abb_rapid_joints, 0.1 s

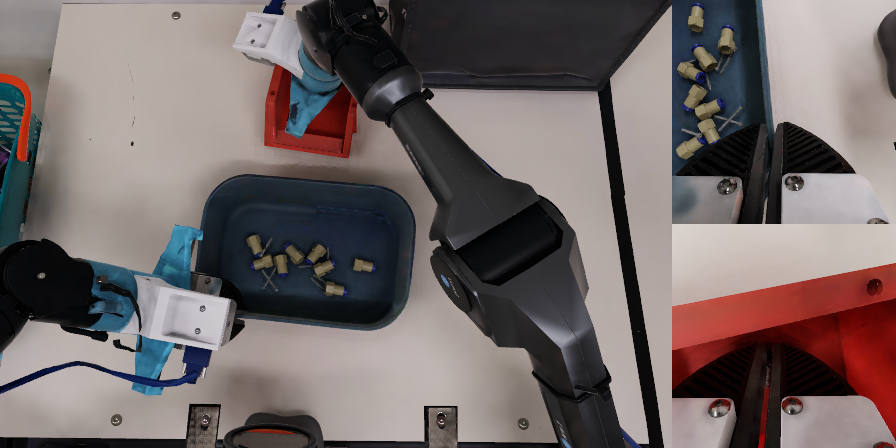R joints 30 142 -132 0 66 -38, 493 13 22, 27 16 -95, 91 -36 20, 4. L joints -21 77 -38 -39 51 109, 183 93 66, 0 -53 -85, -97 22 -13, 4. Camera 110 -25 691, 28 0 -96, 1 -100 0
T_ROB_R: MoveAbsJ [30.3,142.5,-132.1,-0.3,66.1,-37.6], vmax, fine, tool0;
T_ROB_R: g_MoveTo 3.6;
T_ROB_L: MoveAbsJ [-21.2,77.1,-38.1,-39.4,51.4,108.7], vmax, fine, tool0;
T_ROB_L: g_MoveTo 4.2;

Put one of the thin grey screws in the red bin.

T_ROB_R: MoveAbsJ [30.2,142.2,-132.9,-0.7,65.7,-37.7], vmax, fine, tool0;
T_ROB_R: g_MoveTo 0.0;
T_ROB_L: g_MoveTo 0.0;
